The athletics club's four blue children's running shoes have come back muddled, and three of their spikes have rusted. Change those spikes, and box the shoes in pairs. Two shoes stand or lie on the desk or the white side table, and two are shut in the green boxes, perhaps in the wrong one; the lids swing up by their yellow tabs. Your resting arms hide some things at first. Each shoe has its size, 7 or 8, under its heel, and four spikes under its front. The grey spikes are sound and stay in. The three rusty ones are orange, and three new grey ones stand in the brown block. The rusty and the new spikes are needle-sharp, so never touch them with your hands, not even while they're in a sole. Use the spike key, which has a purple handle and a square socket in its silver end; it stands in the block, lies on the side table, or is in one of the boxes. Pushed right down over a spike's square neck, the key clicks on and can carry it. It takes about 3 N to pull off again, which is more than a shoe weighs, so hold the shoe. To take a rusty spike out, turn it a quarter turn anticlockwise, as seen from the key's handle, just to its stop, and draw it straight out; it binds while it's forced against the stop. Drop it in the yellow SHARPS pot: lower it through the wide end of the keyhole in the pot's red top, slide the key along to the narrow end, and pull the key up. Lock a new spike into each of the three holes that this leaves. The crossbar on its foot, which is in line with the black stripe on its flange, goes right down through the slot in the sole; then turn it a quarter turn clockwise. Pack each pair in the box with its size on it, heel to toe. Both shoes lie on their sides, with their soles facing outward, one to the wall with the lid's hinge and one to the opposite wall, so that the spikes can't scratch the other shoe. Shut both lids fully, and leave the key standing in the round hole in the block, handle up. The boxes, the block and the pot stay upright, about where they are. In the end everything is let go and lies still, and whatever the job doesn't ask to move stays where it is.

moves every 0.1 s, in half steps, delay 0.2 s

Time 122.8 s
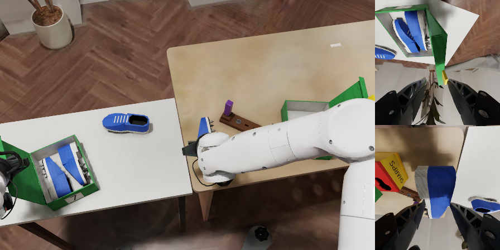C561 R519737367497583556401506486050e578630316 L385707342470573561408495461044e398649221

R563476512502504498490 L553512523493508519500
R565478513 L551516523494508517500
R563478510501502496490 L551520523494508517500
R567480513501504496490 L548522520496508518500
R565480515e554496475 L548526520494508517500
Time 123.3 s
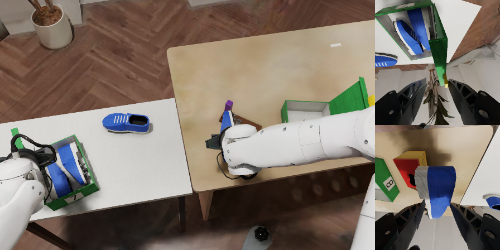C561 R536733369501583556401509489050e591625311 L396709347460569560409477465044e397647233

R567484513500504498490e556502473 L546530518493508519500
R567486513 L546530520493508519500e506514559
R565488515502504498490 L542536516494508517500e508520558
R567490515 L543542514494508517500
R565494513500502498490 L537544513493506519500
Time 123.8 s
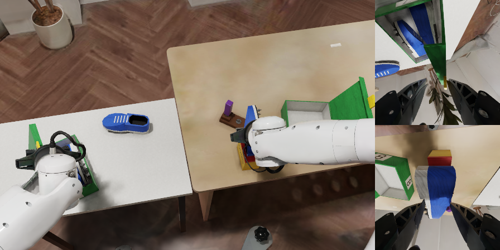C561 R554730373505582556401511493050e603624305 L406715353452564560412461472044e398647248

R569494513 L536542515494506517500
R568494517500504498490 L535544513494508517500
R570496517 L531546512493508519500
R566498519502502498490e538516473 L525550509493506519500
R568502517503504496490e536520473 L523550507493506519500
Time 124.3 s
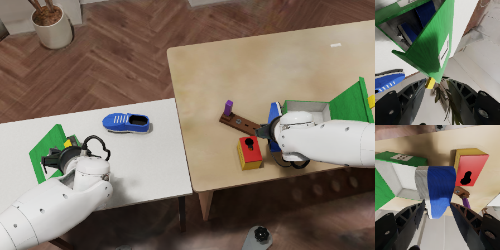C561 R571730375508583555401513494050e612624298 L414724357445558560419445478044e403652262

R567504515 L521550507493506519500
R567506515 L521552507493506519500
R570504517502504498490 L516554504495506520500
R570504517 L512554502495506520500
R539500511 L506534497494504511500
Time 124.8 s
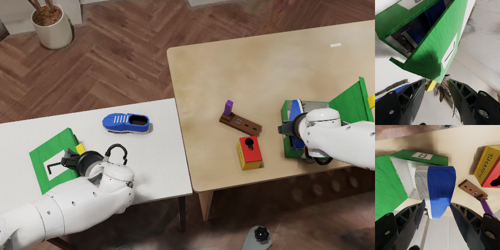C561 R589732378511582556401515497050e619628292 L418736359438550561429431484044e409658273

R535500511 L504530497495504509500
R537498513500500498490 L502530500496504512500
R545500512 L502534498496504512500
R523498511 L502520498499502508500
R519498509 L502514498
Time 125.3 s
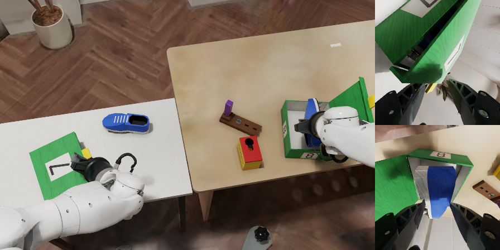C561 R600733380512582556401516498050e622629289 L419744359436545562436424489044e414663278

R519498509e509510491 L502512498497502504500
R521498507e509510491 L500510498
R513496508 L500508498499502504500
R511496508502502500490 L500508500
R513496508 L502510498497500504500
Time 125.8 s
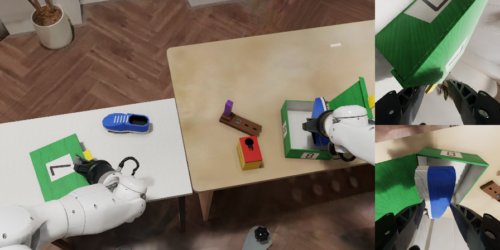C561 R605734381512582556401516498050e624631287 L419747359435543562438422490044e416665280

R515498508 L502508500
R513498508 L502506500499502504500
R505498505 L500504498
R499496504 L501504496
R497496504
